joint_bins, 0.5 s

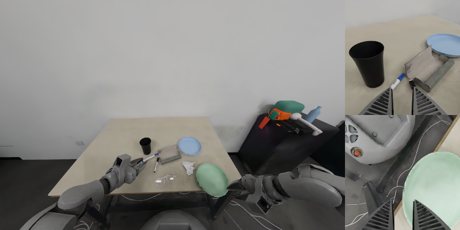R joints -118 -58 41 -136 -34 18 55, 280 -296 62, 29 25 -93, 71 59 38, 31. L joints 97 16 -14 -145 -8 39 -25, 413 195 112, 77 -35 -53, -42 -91 0, 31. Base. Camera 49 24 677, 85 0 -53, 1 -100 1

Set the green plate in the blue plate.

132 121 116 131 122 121 124 69 128 128 128 128 128 128 128 68 128 128 128
